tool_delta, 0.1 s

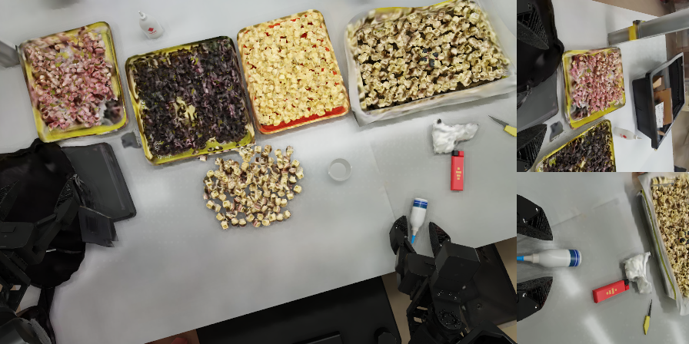R 259 843 -29, 16 75 64, 97 0 -24, 48. L -436 732 54, 0 59 81, 100 -1 1, 92. Camera 861, -6 99 9, 100 7 0

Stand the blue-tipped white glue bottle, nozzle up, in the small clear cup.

R499500502500500500464
